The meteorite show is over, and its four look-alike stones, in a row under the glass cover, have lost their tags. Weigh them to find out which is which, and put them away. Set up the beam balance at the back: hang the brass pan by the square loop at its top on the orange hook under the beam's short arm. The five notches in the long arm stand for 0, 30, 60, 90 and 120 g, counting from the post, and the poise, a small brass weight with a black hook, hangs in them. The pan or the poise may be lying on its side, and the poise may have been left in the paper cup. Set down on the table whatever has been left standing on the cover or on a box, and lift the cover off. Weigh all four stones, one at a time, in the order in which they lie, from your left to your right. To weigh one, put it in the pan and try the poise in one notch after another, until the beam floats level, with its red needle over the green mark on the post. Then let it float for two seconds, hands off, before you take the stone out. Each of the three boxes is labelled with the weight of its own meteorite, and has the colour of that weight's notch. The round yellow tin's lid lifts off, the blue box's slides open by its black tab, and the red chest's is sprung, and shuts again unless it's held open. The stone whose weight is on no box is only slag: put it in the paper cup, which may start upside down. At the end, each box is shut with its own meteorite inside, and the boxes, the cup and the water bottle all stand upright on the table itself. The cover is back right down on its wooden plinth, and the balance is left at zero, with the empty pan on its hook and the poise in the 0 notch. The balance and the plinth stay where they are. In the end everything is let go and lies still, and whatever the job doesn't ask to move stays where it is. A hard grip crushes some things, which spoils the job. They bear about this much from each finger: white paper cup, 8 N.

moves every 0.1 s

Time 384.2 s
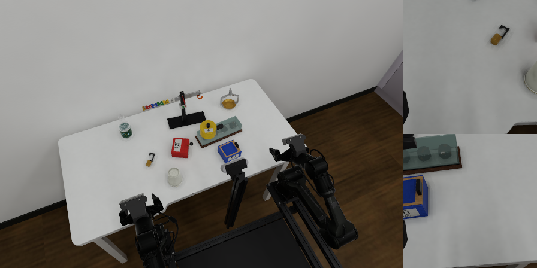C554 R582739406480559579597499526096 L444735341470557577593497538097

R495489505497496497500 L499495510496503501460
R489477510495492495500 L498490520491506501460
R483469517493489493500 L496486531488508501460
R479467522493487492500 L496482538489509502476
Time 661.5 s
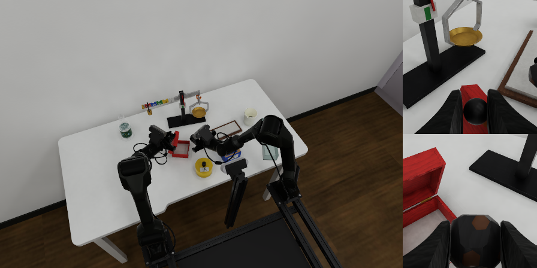C554 R486768439441547566572492569033 L464763433554533577582498443017

R480506475498486500490
R482508478498488500490
R486505484499492500490
R486503491500494501490
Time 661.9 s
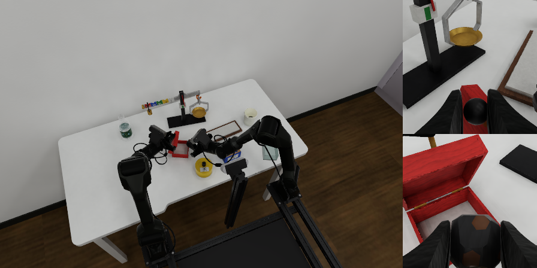C554 R482771433435549558564494577033 L464763433554533577582498443017

R486502496500496501490
R486502498500497501490
R487502499
R488501500
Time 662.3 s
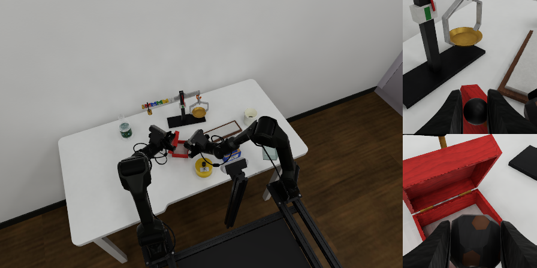C554 R478772433434549557562494578033 L464763433554533577582498443017

R489501499500498501490
R489501499
R491501499
R493499499
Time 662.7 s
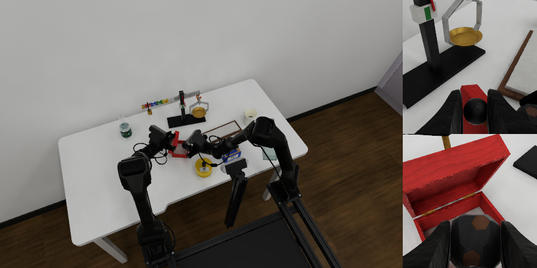C554 R476773434433549556562494578033 L464763433554533577582498443017

R495498498
R496497498
R496497498
R496497498
R497498498
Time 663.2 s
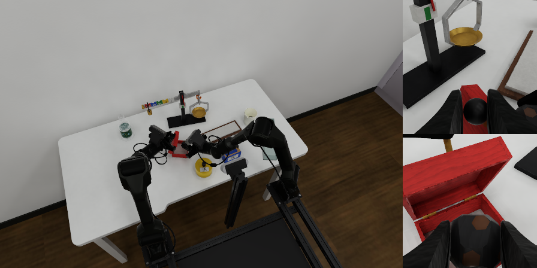C554 R475773434433548556562495579033 L464763433554533577582498443017

R498499498
R499499498
hold
hold
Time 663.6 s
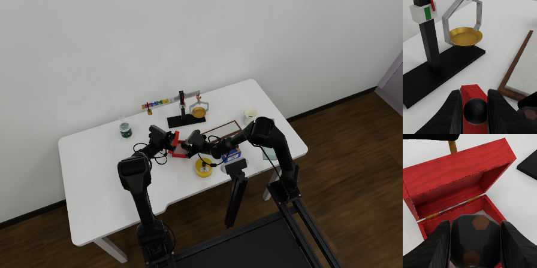C554 R475773433432548556561495579033 L464763433554533577582498443017

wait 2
R495509503
R489518507
R487523509
R488523511501500501490
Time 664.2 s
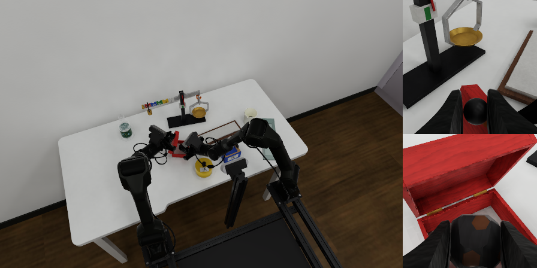C554 R471779433432550554560495580033 L464763433554533577582498443017

R490519511
R490517512
R494509510
R497503508
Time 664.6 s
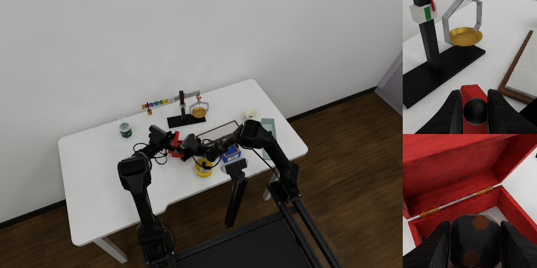C554 R468784435431548554559495580033 L464763433554533577582498443017

R501502505501501500514
R502502504501501500509
R503502504501501500505
R503503504
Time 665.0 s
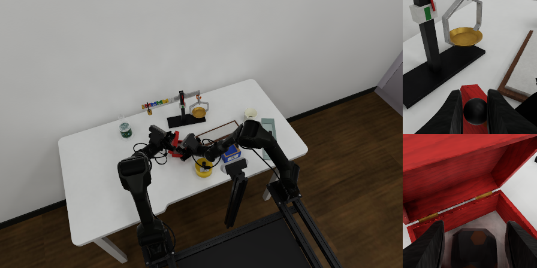C554 R468783436431547555560495580042 L464763433554533577582498443017

R503504503
R503504502
R502502501
R502502500
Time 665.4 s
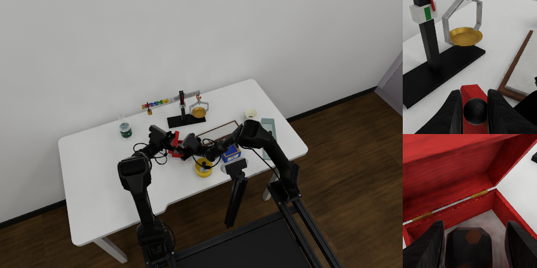C554 R468784437431547555560495580042 L464763433554533577582498443017

R501501499
hold
R506492496
R511483493
R517471491
R519461490
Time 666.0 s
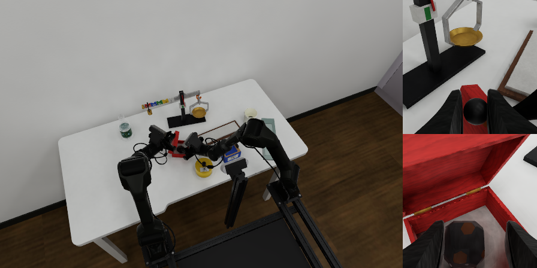C554 R472779435432548556561494579042 L464763433554533577582498443017

R516464490499499500500
R519474503500499495513
R524483515501498491513
R529488526502498488507
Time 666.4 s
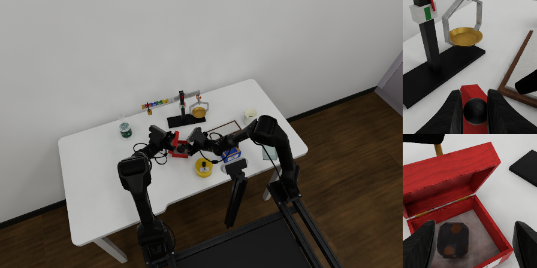C554 R478771437434551555560491580054 L464763433554533577582498443017

R524491522501499491500
R524493520501498491500
R526495520501497490500
R530495524502497487500
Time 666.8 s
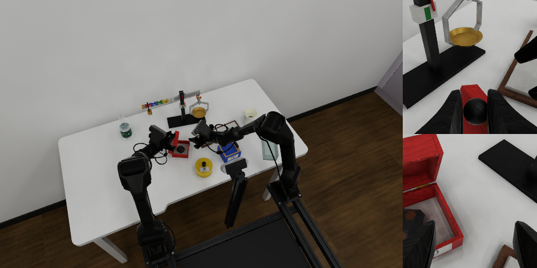C554 R487771445439557555558484580054 L464763433554533577582498443017

R525495520502498490500
R526495518501497490500 L506500499
R528494520500498490500 L511500499
R533493522500497489500 L515501499
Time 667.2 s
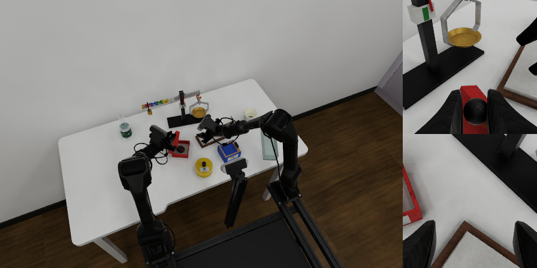C554 R497772452446564555554477581054 L465763433554533577582498443017

R525493518501497491500 L514501499
R527492517501496492500 L514502499
R530491517501496491500 L514503499
R535491518500495490500 L516504498
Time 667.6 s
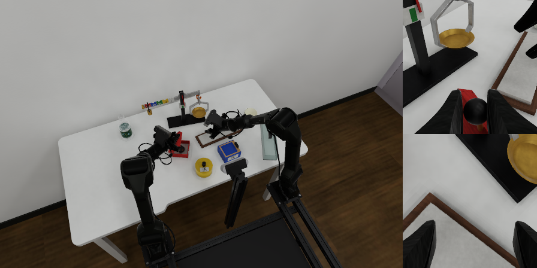C554 R507772458453570553549471582054 L470764433554533577582499443017

R528491515500496492500 L513504498
R529492512499495493500 L513505498
R532492511498495493500 L515506498
R536491511498494492500 L517508498
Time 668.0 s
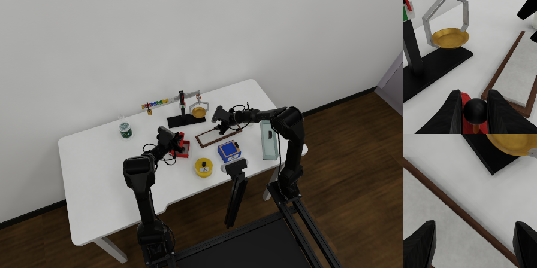C554 R519772463458576550543468585054 L474765433554533578582499443017

R528491509499496494500 L514507498
R529491507498496494500 L514508498
R533491505498495493500 L514509498
R539491505497494491500 L516511498
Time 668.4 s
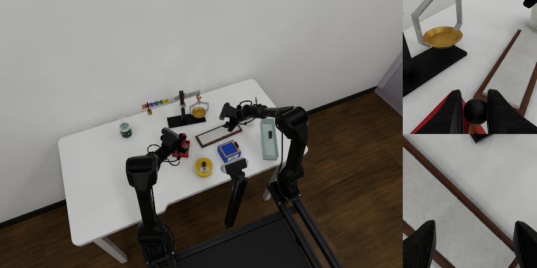C554 R530771465462580546538468587054 L478767433554533578582499443017

R531491504498495493500 L513509498
R531491501497494493500 L512510497
R535491499497494493500 L512512497
R540491498496493492500 L513514497
